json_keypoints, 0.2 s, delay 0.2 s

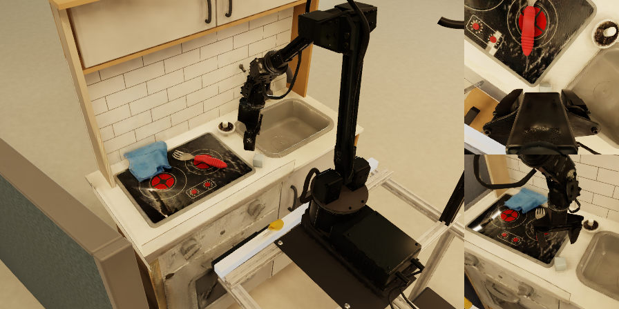R 265 -23 81, 6 5 -100, 64 -77 0, 56. Camera -286 446 660, 60 -45 -66, -60 -80 0
{"arm": {"points": [258.5, -28.7, 200.8, 241.0, 6.0, 81.0, 289.4, -52.5, 81.1]}}

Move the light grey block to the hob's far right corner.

{"arm": {"points": [255.5, -39.4, 187.7, 232.3, -8.2, 68.0, 280.2, -67.1, 67.4]}}
